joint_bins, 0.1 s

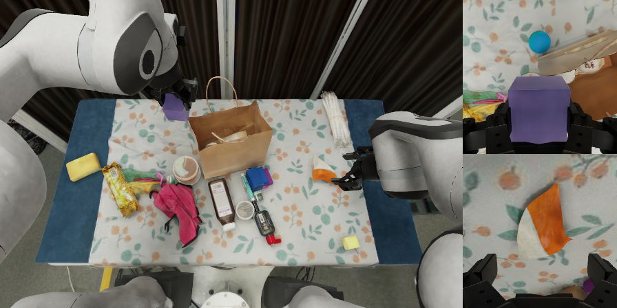R joints -15 1 -6 -152 57 143 4, 407 -332 93, 24 44 -87, -87 49 0, 85. L joints 2 -16 -14 -128 -6 114 -50, 463 138 343, 3 -4 -100, -6 -100 4, 45. Camera 115 -19 878, 38 3 -92, 5 -100 -1

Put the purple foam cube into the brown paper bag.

128 128 128 128 128 128 128 255 127 132 120 133 129 127 105 106
